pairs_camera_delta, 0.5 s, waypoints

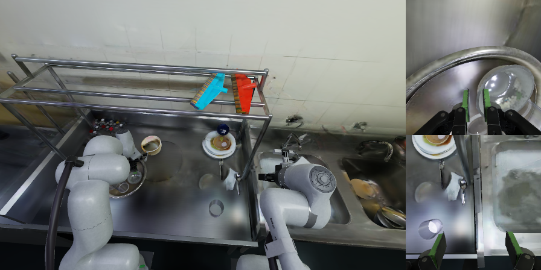R 316 197 769, 1 23 97, 100 5 -2, 87. L -482 258 1198, 0 81 58, 16 57 -80, 22. Camera 1096, 2 -67 -74

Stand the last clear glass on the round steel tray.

R: grip=+1 | L: position x=+41 y=-26 z=-43 rotation rx=-0.1 ry=+0.2 rz=+0.0 grip=+8
